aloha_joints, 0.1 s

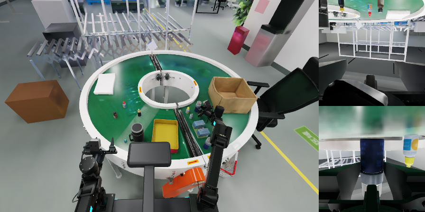R joints -21 161 123 18 -56 -16, 661 -368 51, 80 56 -20, -57 82 2, 40. L joints 8 21 4 14 7 -1, 266 267 200, 100 1 -5, -1 100 -2, 82. Camera -124 -8 870, 69 -3 -72, -1 -100 3
[0.134, 0.374, 0.072, 0.237, 0.128, -0.021, 0.98, -0.365, 2.803, 2.147, 0.321, -0.969, -0.284, 0.47]

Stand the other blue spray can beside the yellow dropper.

[0.134, 0.374, 0.072, 0.237, 0.128, -0.021, 1.00, -0.362, 2.807, 2.150, 0.368, -0.981, -0.266, 0.29]
